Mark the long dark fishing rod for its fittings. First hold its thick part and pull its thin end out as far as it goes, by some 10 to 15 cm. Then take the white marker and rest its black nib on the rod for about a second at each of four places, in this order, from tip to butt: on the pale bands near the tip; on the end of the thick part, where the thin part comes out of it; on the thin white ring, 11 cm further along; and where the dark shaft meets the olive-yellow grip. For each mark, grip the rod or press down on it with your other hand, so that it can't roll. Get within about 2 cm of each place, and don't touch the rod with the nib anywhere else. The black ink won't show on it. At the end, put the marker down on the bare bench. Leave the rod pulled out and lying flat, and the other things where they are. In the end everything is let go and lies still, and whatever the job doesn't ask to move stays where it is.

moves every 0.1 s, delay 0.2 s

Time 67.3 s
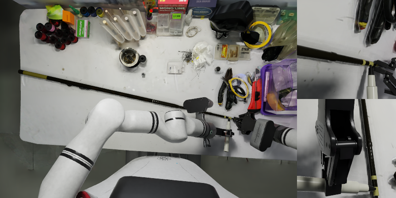C596 R574711214456589510521500598004e621592177 L565701199565571475576437517016e466613228

hold
hold
hold
hold
hold
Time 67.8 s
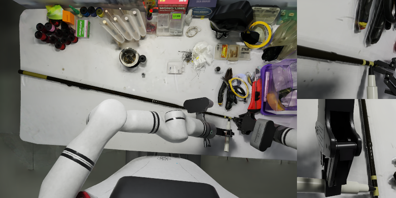C596 R574711214456589510521500598005e621592177 L565701199565571475576437517016e467612228

hold
hold
L499495500
L499489500
L489481504500499503500
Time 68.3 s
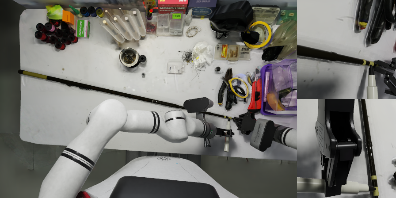C596 R574711214456589510521500598005e621592177 L565701200565572475576438518016e466609230

L477477505498497507500
L461483513498497511500e472484519
L450491516496495515500e456500515
L442496518493491518500
L444494515493491517500
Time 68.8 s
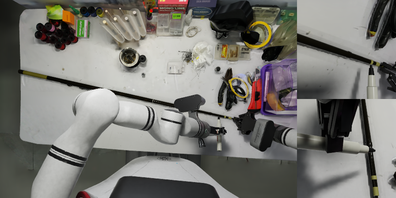C596 R574711214456589510521500598005e621592177 L548694205553582476584454527016e462597238

L446494514494492516500e472492507
L448494513494493516500e472498504
L465503508495495511500
L481511503497497506500
L494507499498498502500
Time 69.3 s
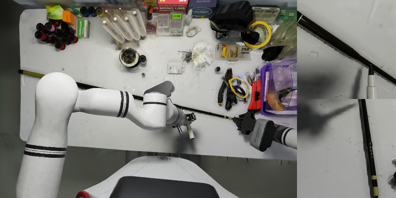C596 R574711214456589510521500598004e621592177 L521694214530591473589483542016e449594242

L500501496e496508498
L503498496e497506498
L503498496
L503498496
L503498496
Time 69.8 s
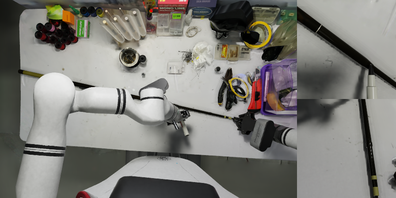C596 R574711214456589510521500598004e621592177 L519696214528592473588486545016e447596241

L503498498
L502499499
hold
hold
hold
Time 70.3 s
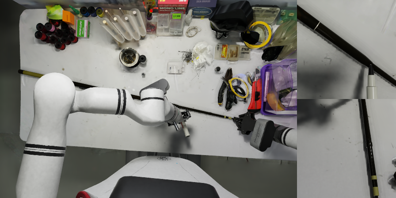C596 R574711214456589510521500598004e621592177 L520696213529592472588485544016e448597241

L503504497501500500500
L505507496502500501500
L503507497
L501506500e499512495
L499506501e496513495
L500505499
L500503500
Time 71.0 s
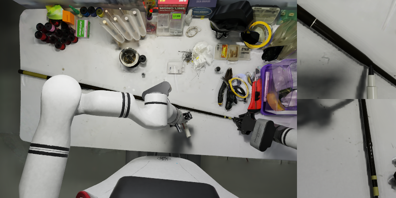C596 R574711214456589510521500598004e621592177 L521699212529592474589485544016e449599240

L499502501
L499502501
L499502501e497508497
L499502501e497509496
L499502501
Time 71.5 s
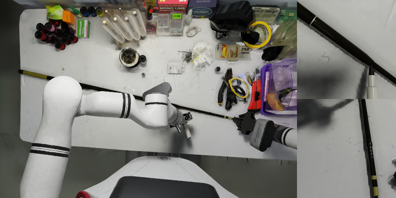C596 R574711214456589510521500598004e621592177 L521700212529592474589485544016e449601239

L498501501
L498501501
hold
hold
hold
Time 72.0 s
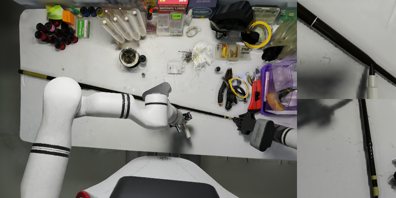C596 R574711214456589510521500598004e621592177 L521700212528592474589485544016e448603239

hold
hold
L501494499
L501488500
L486482504500499499500
L470480508499498499500
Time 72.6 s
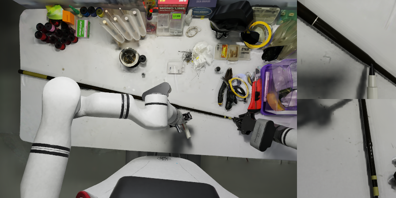C596 R574711214456589510521500598004e621592177 L521698212528592474589485544016e444602239

L452488514497496499500
L443495516496495498500
L456507512497495499500e453506485
L473515506498497500500e474513485
L489509502
